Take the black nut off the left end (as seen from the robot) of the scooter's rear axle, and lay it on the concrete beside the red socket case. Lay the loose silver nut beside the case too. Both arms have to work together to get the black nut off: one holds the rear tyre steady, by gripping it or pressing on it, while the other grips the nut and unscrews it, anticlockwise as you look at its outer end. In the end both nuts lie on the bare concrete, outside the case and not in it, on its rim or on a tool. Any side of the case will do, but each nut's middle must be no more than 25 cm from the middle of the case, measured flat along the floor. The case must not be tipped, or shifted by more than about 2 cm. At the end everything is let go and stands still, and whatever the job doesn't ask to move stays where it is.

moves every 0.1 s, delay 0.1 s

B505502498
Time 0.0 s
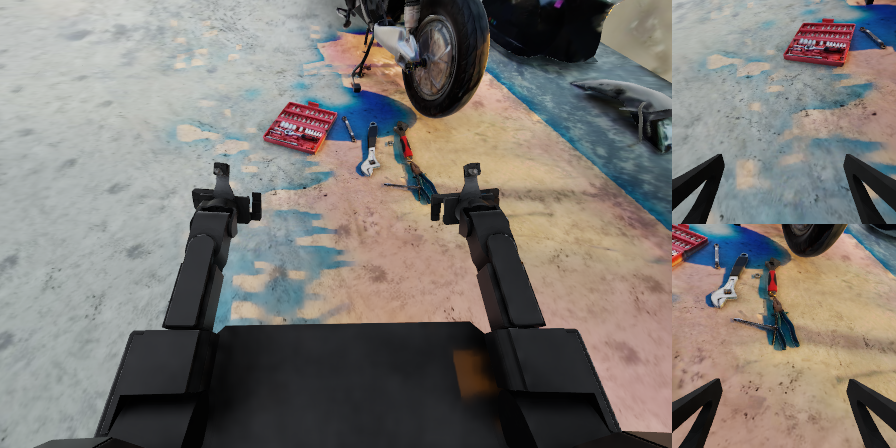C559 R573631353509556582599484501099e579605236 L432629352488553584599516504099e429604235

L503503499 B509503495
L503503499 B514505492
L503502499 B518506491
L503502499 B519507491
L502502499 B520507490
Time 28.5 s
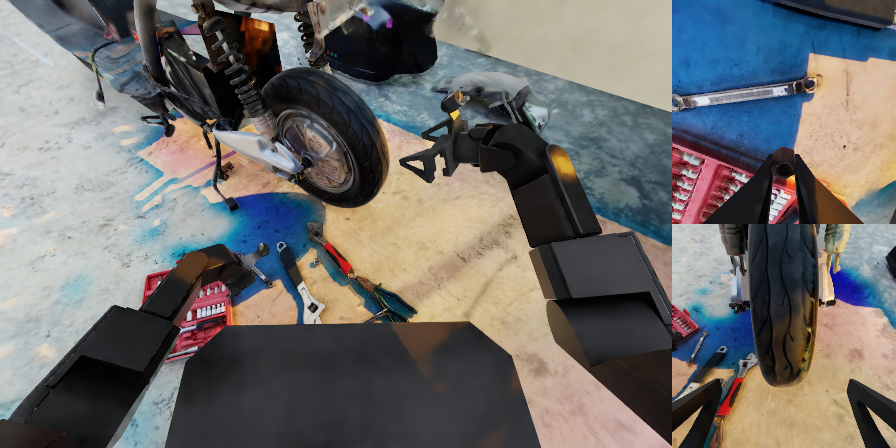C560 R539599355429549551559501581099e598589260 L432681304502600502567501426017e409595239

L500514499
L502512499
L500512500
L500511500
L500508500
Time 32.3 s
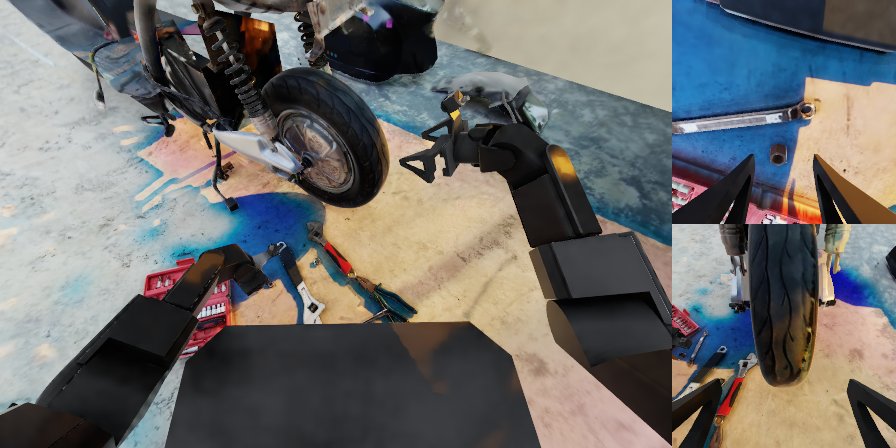C560 R539599355429549551559501581100e598589260 L438685307500600503568502427048e415597244

L539495510503497495500
L538496513504496496500
L533497512504496496500
L532498514503497496500
L531498517503496497500
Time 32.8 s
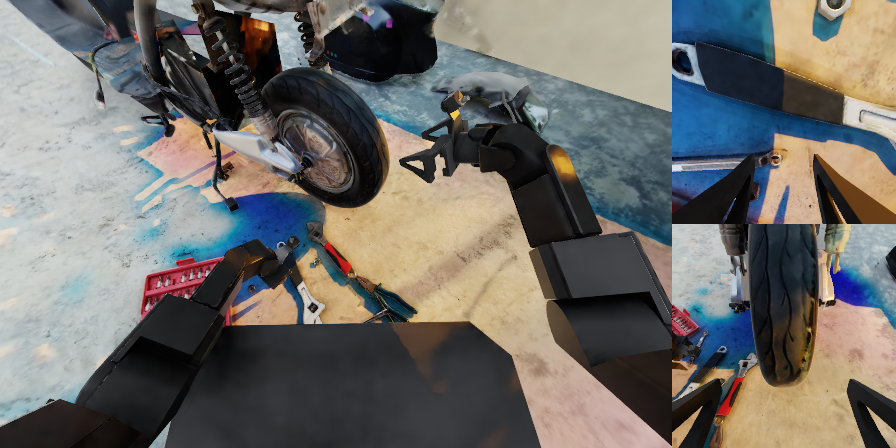C560 R539599355429549551559501581100e598589260 L455684312506600507573500431048e424600245

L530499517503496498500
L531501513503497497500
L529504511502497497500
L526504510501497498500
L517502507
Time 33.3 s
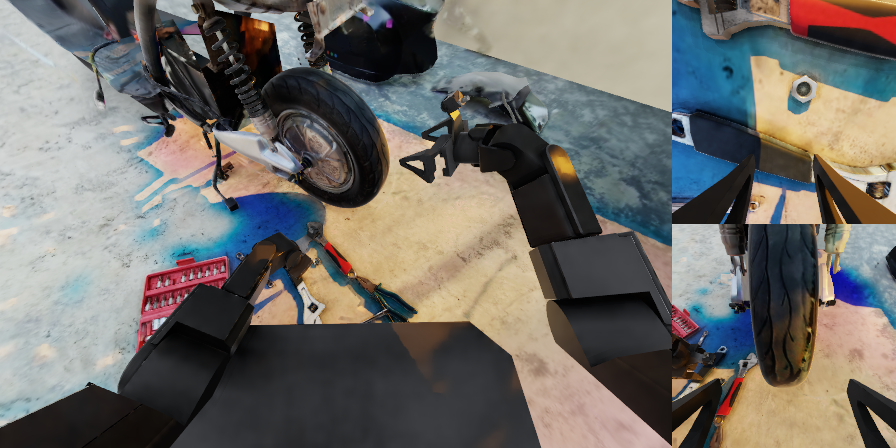C560 R539599355429549551559501581100e598589260 L471684320511599513577500436048e434602250

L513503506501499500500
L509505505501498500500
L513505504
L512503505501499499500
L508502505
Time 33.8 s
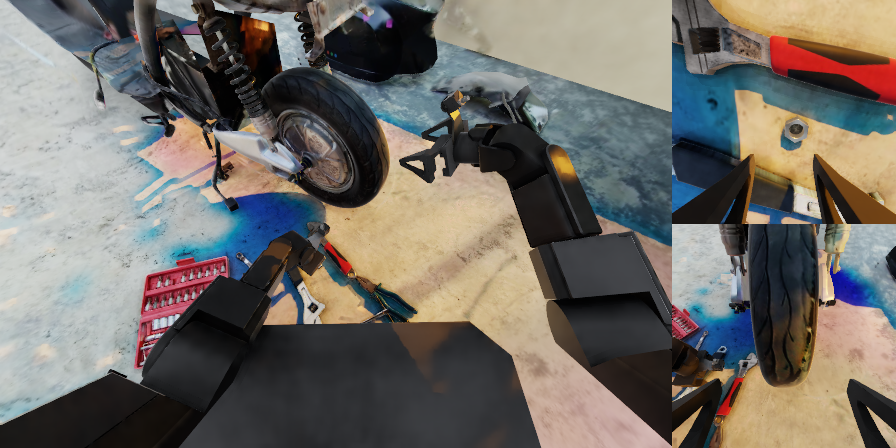C560 R539599355429549551559501581100e598589260 L479686323512598515578500438048e440602254

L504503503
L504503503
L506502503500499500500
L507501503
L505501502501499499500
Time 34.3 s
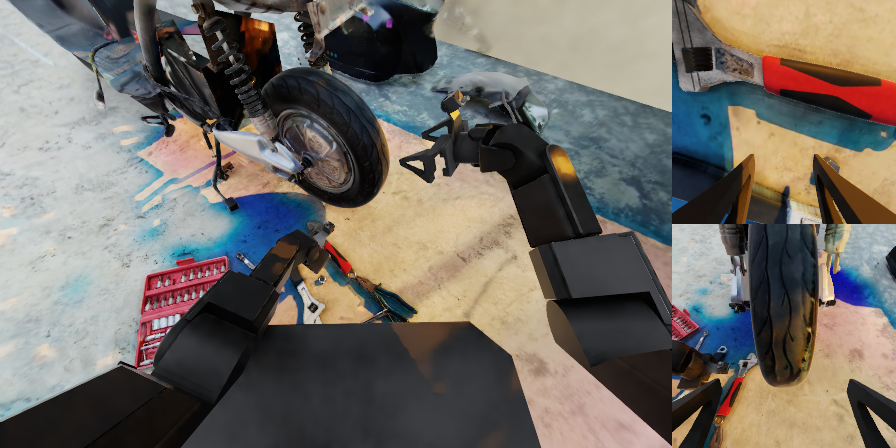C560 R539599355429549551559501581100e598589260 L482687324512598516579500439048e443601257

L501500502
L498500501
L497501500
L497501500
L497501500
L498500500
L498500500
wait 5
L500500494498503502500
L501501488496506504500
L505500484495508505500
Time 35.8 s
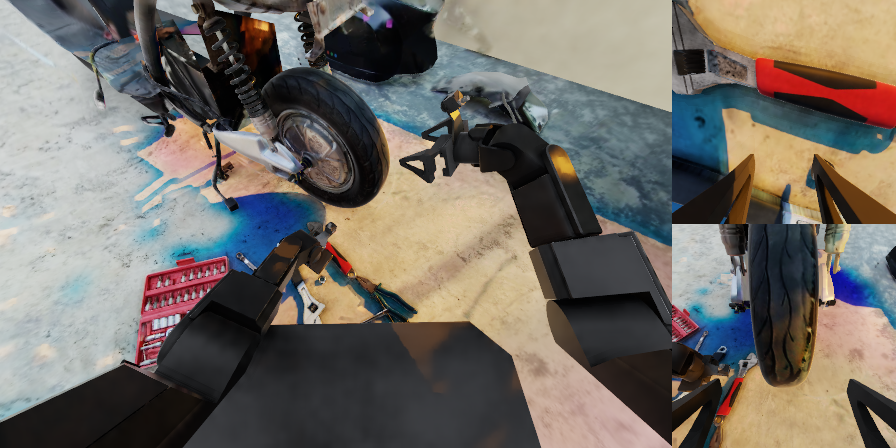C560 R539599355429549551559501581100e598589260 L483687323511598514578500438048e444601257

L506499483495508506500
L506500484496507504500
L507501483496506502500
L506502483497505502500
L506502486498504502500
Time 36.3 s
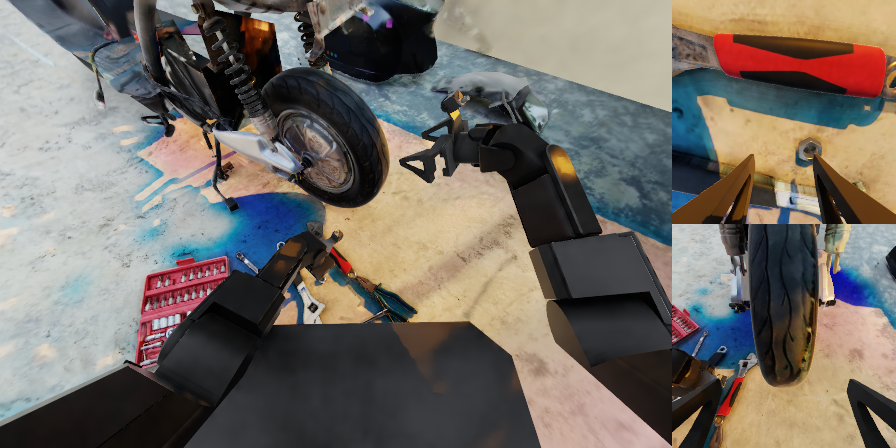C560 R539599355429549551559501581100e598589260 L483687318504600506571501429048e444601257

L506501487498503501500
L507501488498503501500
L508501488498504501500
L507501487497504501500
L508501489498503500500
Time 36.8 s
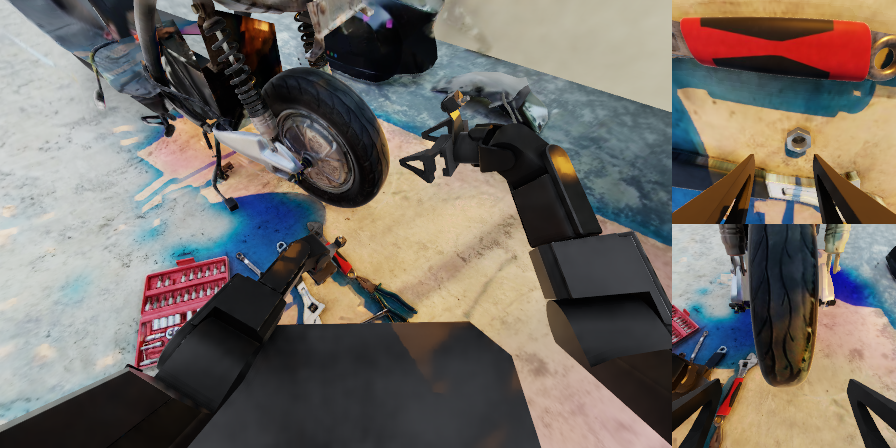C560 R539599355429549551559501581100e598589260 L484687314500600502567501426048e444602256

L508501493
L507501494e500500500
L507501494
L504501496
L502500498
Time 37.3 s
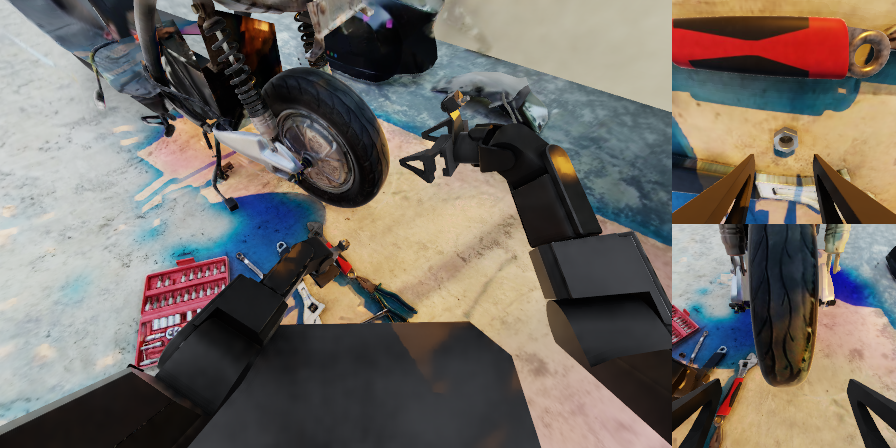C560 R539599355429549551559501581100e598589260 L486687312500600501565500424048e445602256

L500500498
L500501498
L501501497
L500501497
L500501498
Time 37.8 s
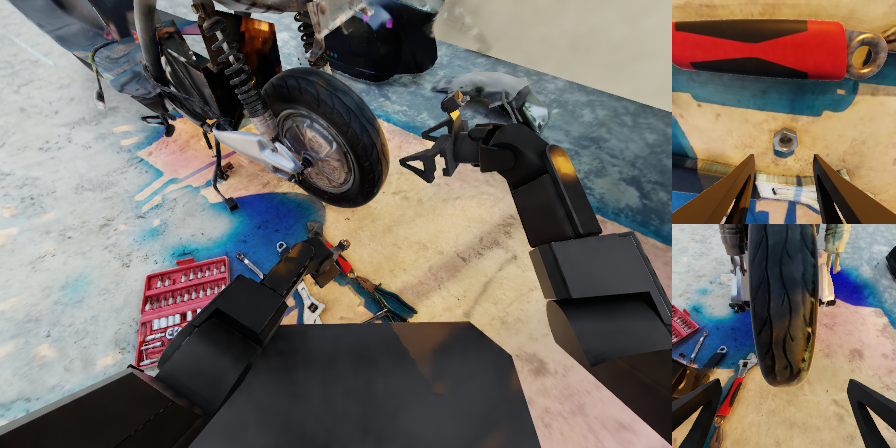C560 R539599355429549551559501581100e598589260 L486687312500600501565500424048e445602256

hold
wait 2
L501503501499496501500
L502506501497493503500
L503508501495492504500
L508506504496491503500
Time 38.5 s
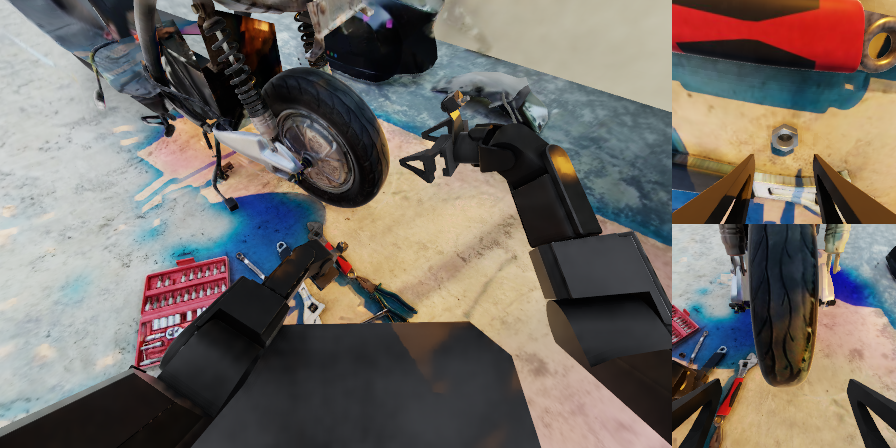C560 R539599355429549551559501581100e598589260 L485690310497600498570501428048e446602256

L506504510499494501500
L503506507
L499505503
L500503503
L503502506
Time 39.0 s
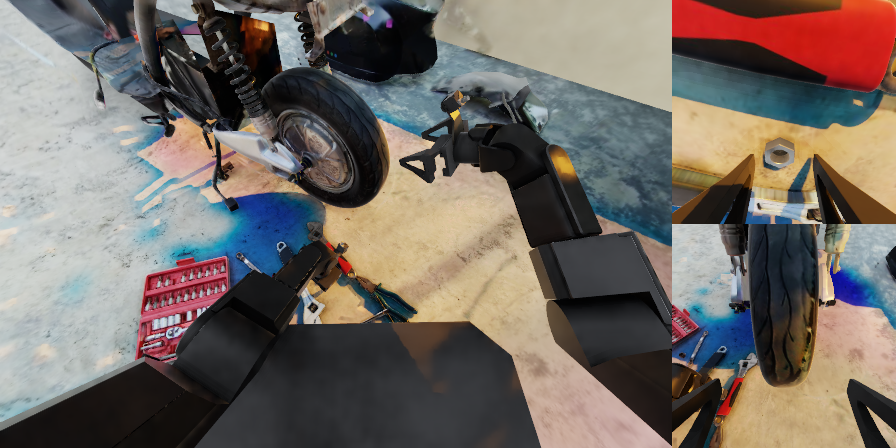C560 R539599355429549551559501581100e598589260 L486693310496600495574500433048e450601260

L503501507
L501501505
L499502503e499496508
L497503501e497497507
L495503501
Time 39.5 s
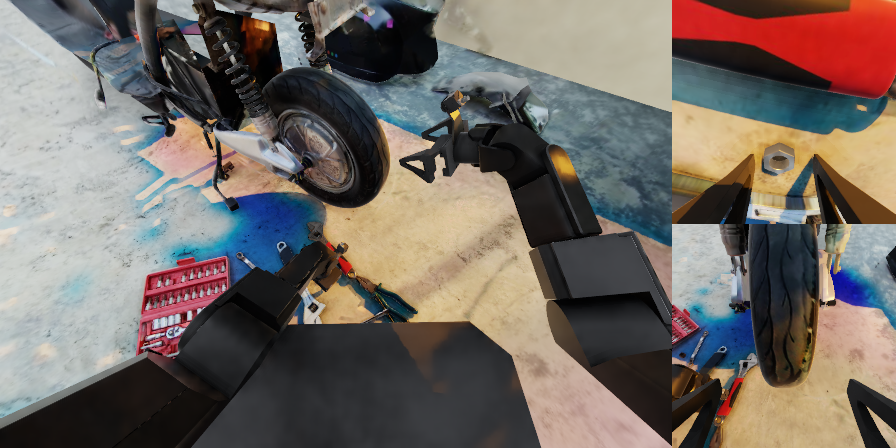C560 R538599355429549551559501581100e598589260 L486694310496600495575500434048e451600261

L495502501
L496501502
L496501502
L496501503
L496501503
L496501503
L496501502
L496501502500501500460
L496501503500501500460
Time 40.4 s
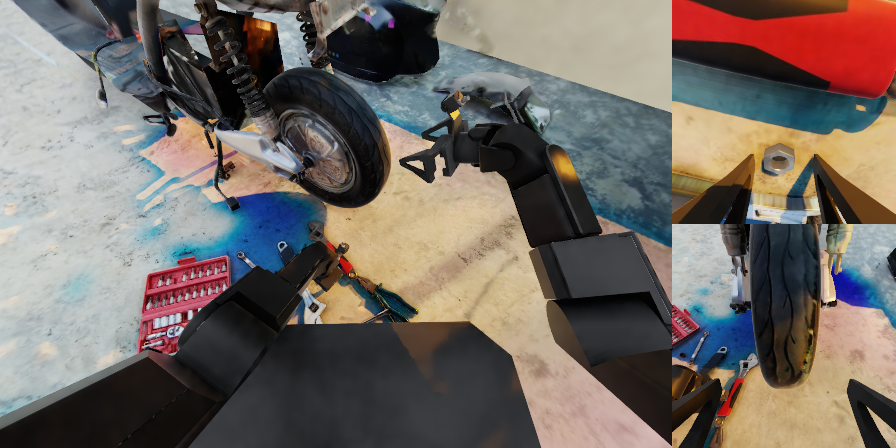C560 R539599355429549551559501581100e598589260 L487694310496600495574500433041e451599262

L495501501500500501466
L495502499499500501478
L496502500499500501478
L495502500500499501478
L496496499
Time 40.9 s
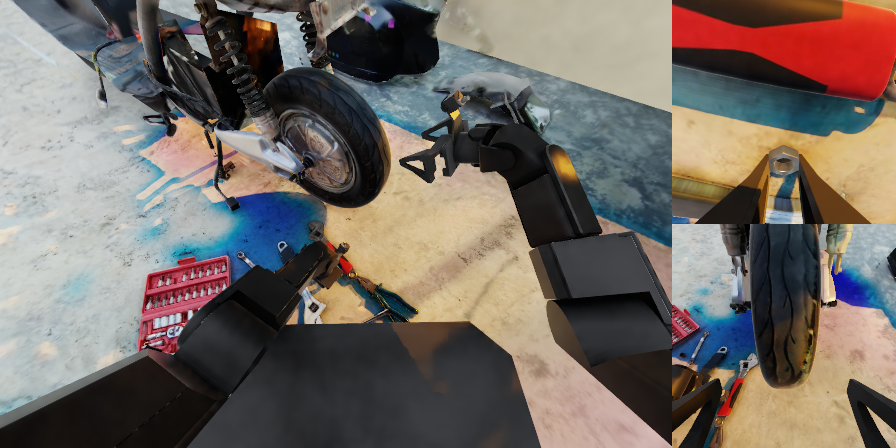C560 R539599355429549551559501581100e598589260 L487694310497600496574499432023e450599262

L496489499
L499480502
L499475503
L491473506502501498490
L481474508503501498490
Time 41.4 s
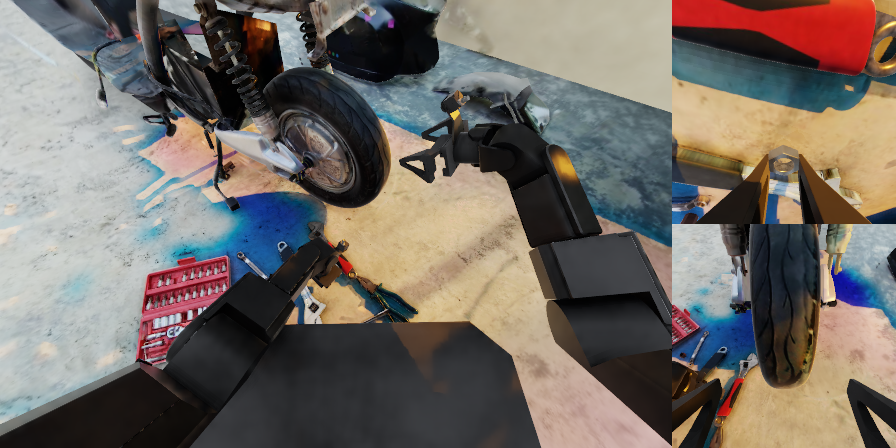C560 R539599355429549551559501581100e598589260 L485688309495600493574499432022e446601257

L466482509504500499490
L461490507503501498490
L463495504
L464496504502501499490
L465497504502502498490
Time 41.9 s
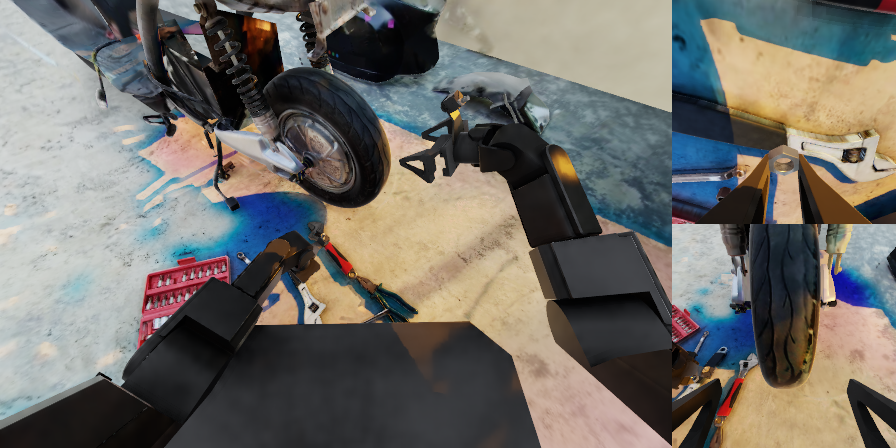C560 R539599355429549551559501581100e598589260 L471682311497600496571500430022e433601253

L463498503
L461498503501500500490
L462498504502501499490
L463498504
L461498504501500500490
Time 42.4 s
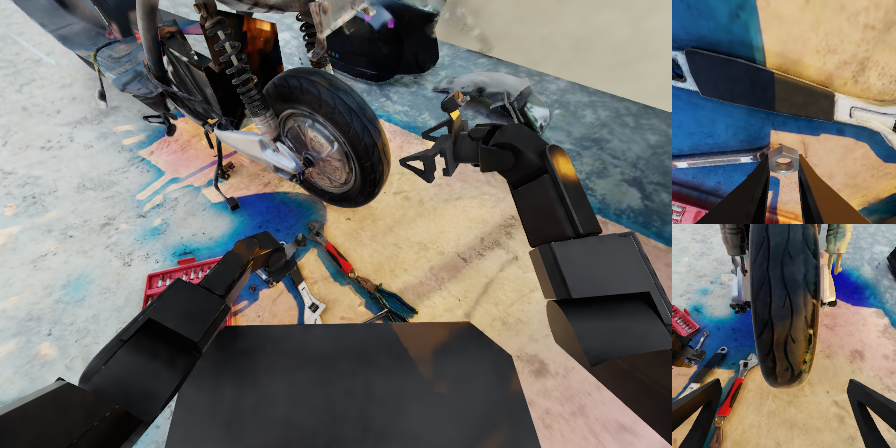C560 R539599355429549551559501581100e598589260 L454682311499600498569500428022e422598251

L462498505501501499490
L461499505
L457500507501499501490
L459499511
L460498510502500501490
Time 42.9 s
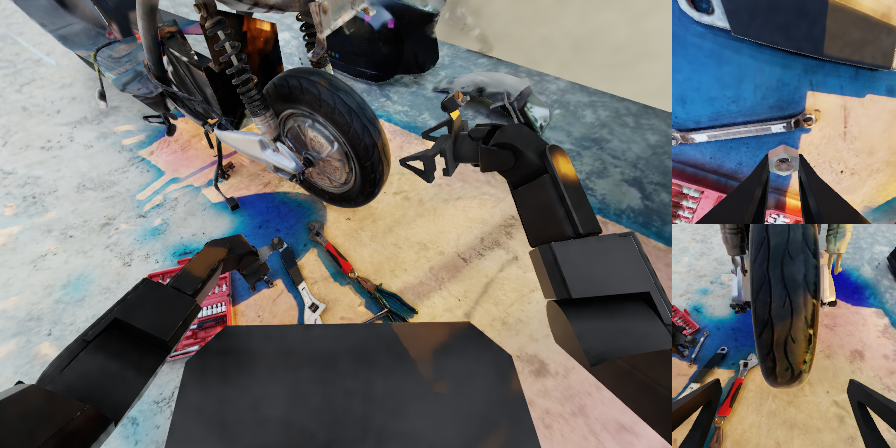C560 R539599355429549551559501581100e598589260 L439683311501600499567498426022e413594251

L465504508
L471510506
L479511504
L486505504
L493505504
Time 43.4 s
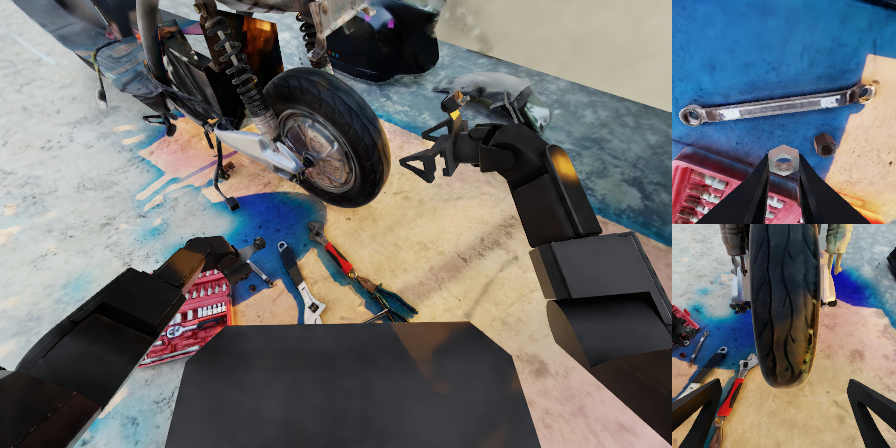C560 R539599355429549551559501581100e598589260 L426687312501600500567500426022e410590255

L498507506
L499507506
L504503505
L508503505
L508504506
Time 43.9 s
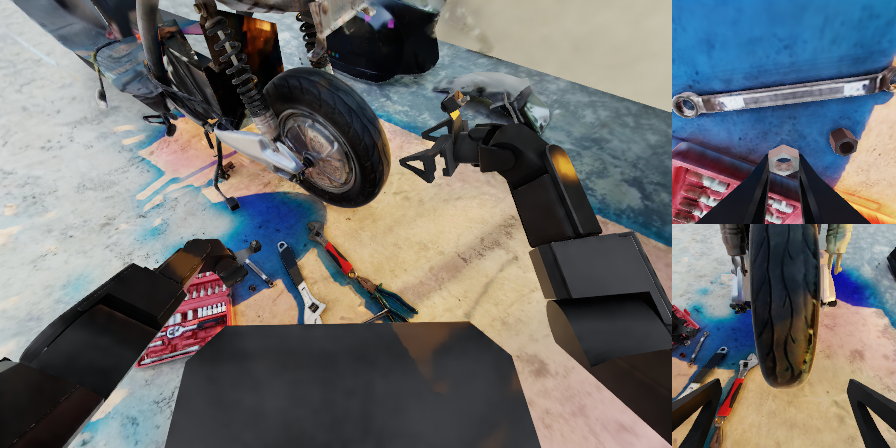C560 R539599355429549551559501581100e598589260 L423691311500600500568500426022e410589258

L507506506
L507504507
L506503507
L505501506
L506499506
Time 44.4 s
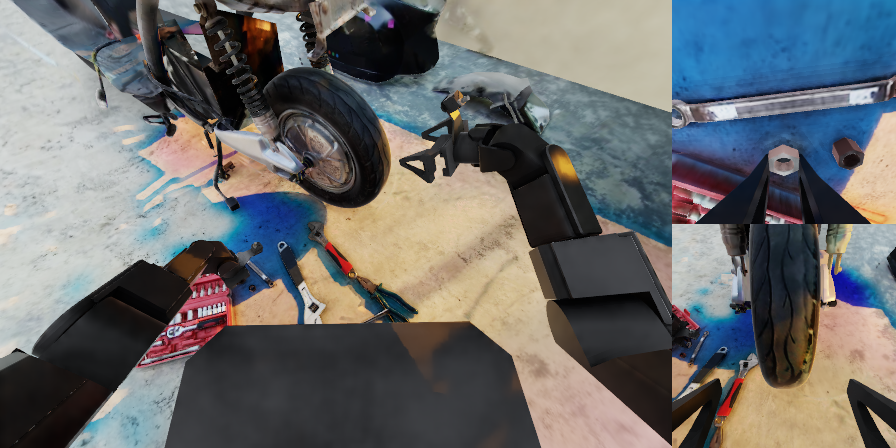C560 R539599355429549551559501581100e598589260 L423694311500600500568500426022e413589261

L507498507
L507498507
L507498507
L507498507
L503499503
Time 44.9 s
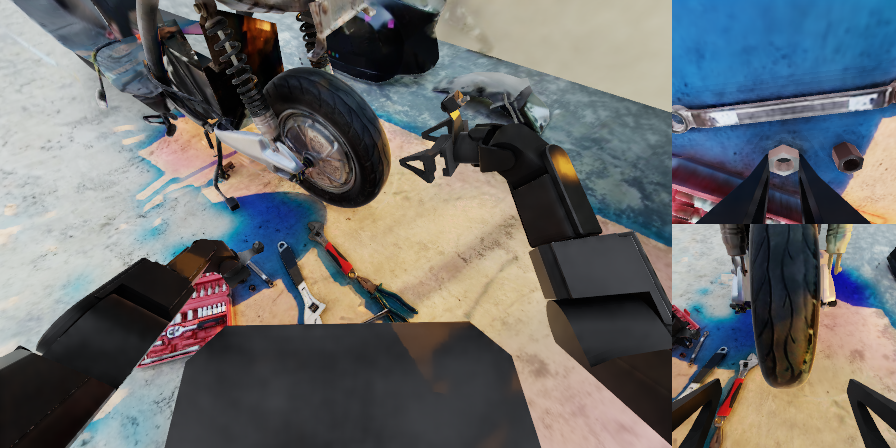C560 R539599355429549551559501581100e598589260 L424694312500600500567500426022e413589262

hold
hold
hold
L500502499
L500503500
L500502500500501500515
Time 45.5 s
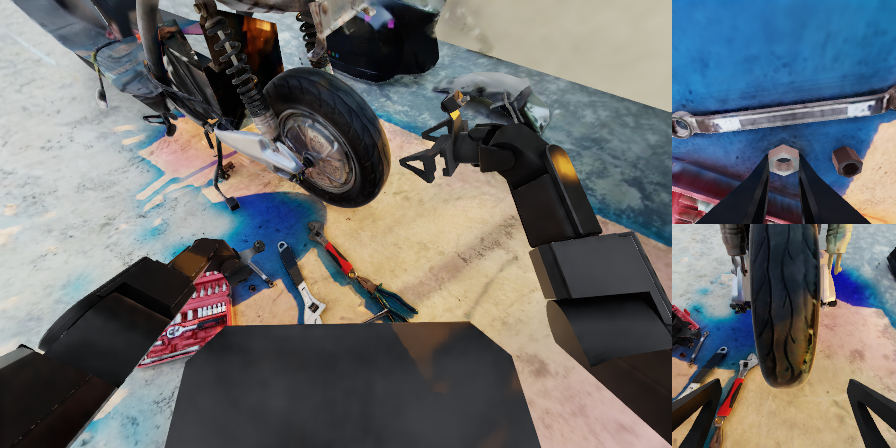C560 R539599355429549551559501581100e598589260 L424694313500600501567500426022e414589262

L502500502500501500515
L502500501500500500514
hold
L502499502
hold
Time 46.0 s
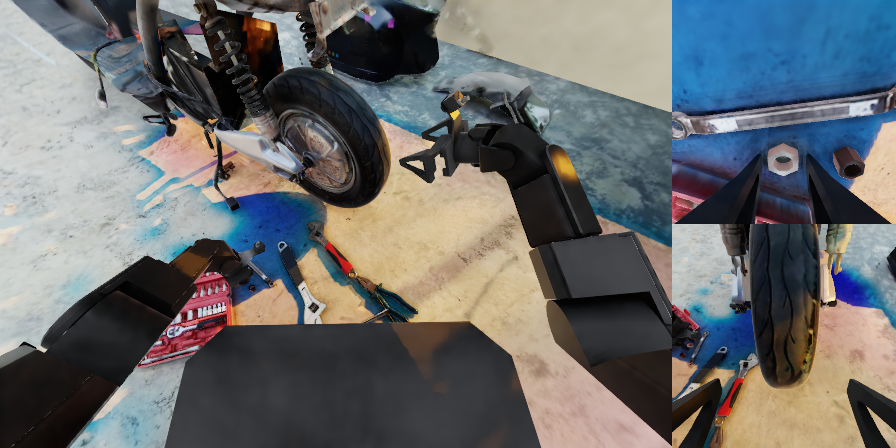C560 R539599355429549551559501581100e598589260 L424694313500600501567500425036e414589262

hold
L501493501
L501486500
L501472506
L492466501
L486460506502500501540
L491456512502500500540
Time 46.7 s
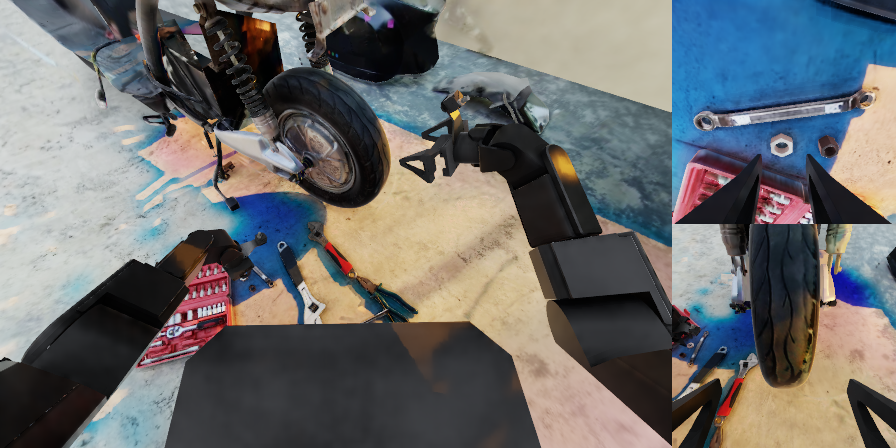C560 R539599355429549551559501581100e598589260 L427683315500600499567499425043e410589257

L496462514503500499540
L494470511503500500530
L491484501501500500518
L490494498501500500506
L490500495
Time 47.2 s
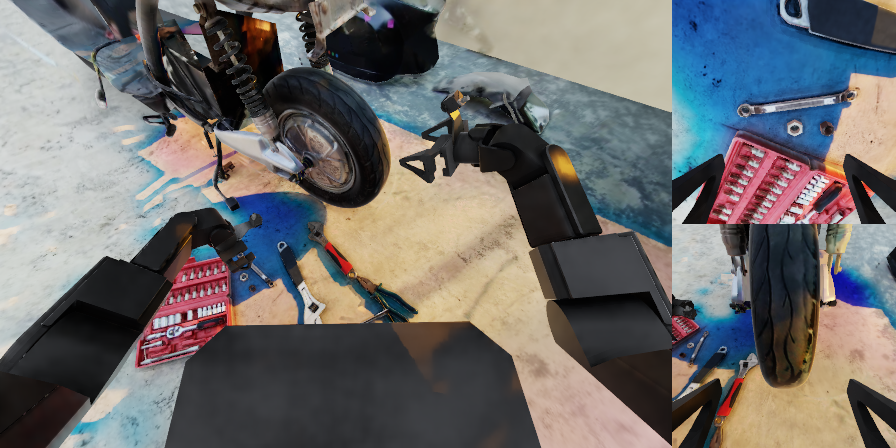C560 R539599355429549551559501581100e598589260 L427669321501600501566500425098e406588254

L490500494
L490500494
L490500494
L492501495
L496501496
hold
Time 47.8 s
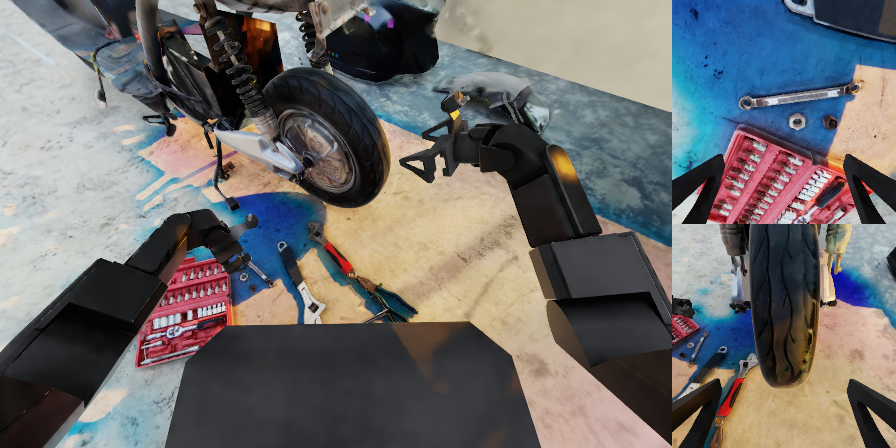C560 R539599355429549551559501581100e598589260 L425669320500600501566500425099e404587254

hold
hold
hold
hold
hold
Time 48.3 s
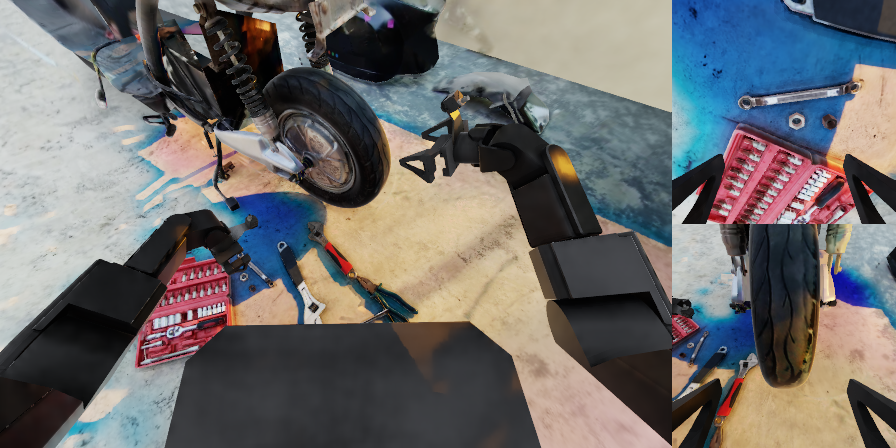C560 R539599355429549551559501581100e598589260 L425669320500600501566500425099e404587253

hold
hold
hold
hold
hold
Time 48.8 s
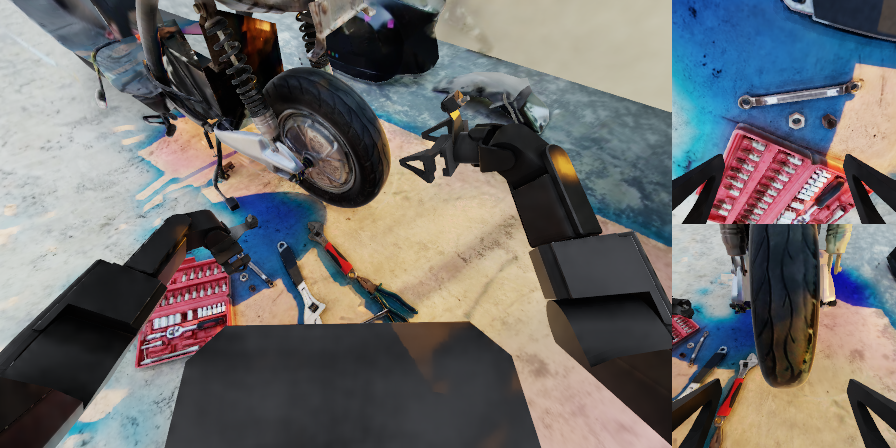C560 R539599355429549551559501581100e598589260 L425669320500600501566500425099e404587253

hold
hold
hold
hold
hold
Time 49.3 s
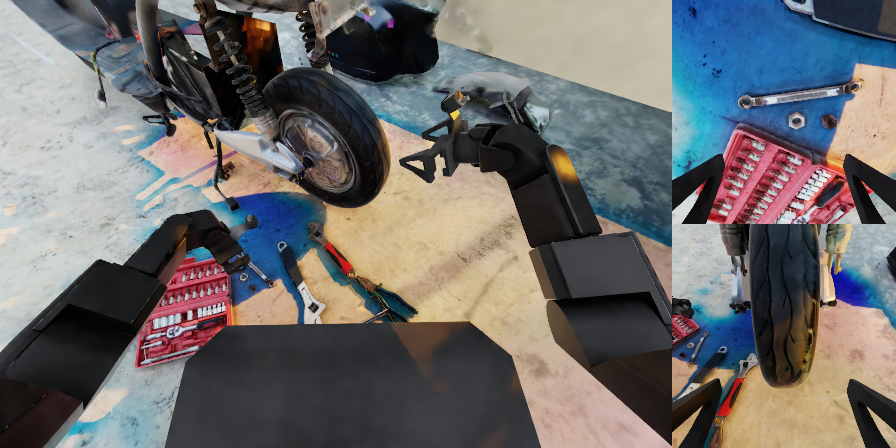C560 R539599355429549551559501581100e598589260 L425669320500600501566500425099e404587253

done
